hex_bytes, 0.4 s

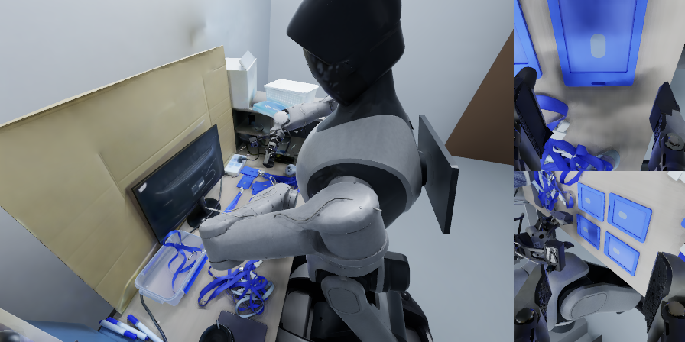R 51 668 915, -33 61 -72, 15 79 60, 75. L 95 811 573, 1 100 0, 94 -1 -33, 80. Camera 856, 0 61 79, 100 0 0

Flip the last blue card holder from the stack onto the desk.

8008008008008008005F04E973151F7FA8017F9566
